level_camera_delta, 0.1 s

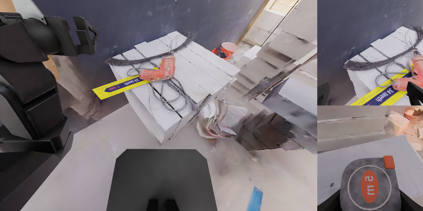R 914 306 17, 76 58 31, 38 -1 -93, 61. L -217 134 301, 9 33 94, 99 0 -10, 99. Base. Camera 1009, 0 87 50, 100 -1 0

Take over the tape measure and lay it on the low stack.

R450496530500477501483 L518504501500508498500 B500500500
